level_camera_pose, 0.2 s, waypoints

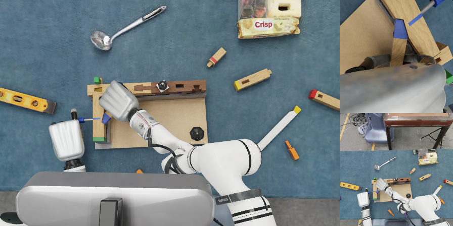R -154 1050 185, -11 99 6, -82 -12 56, 23, tips 4 99 116, -9 121 146, -17 78 93, -35 75 87, -51 83 81. L -274 1048 140, 8 78 62, -15 -61 78, 15, tips -3 91 114, 19 110 147, 18 81 75, 34 84 74, 51 87 68. Camera 1136, 0 99 15, 100 0 0
R461763296489599506418488556023t500500500i500500500m500500500r500500500l500500500 L432762285508578562485439578015t500500500i500500500m500500500r500500500l500500500

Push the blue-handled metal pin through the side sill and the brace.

R461763296489599506418488556000 L433762285507578562485439578000
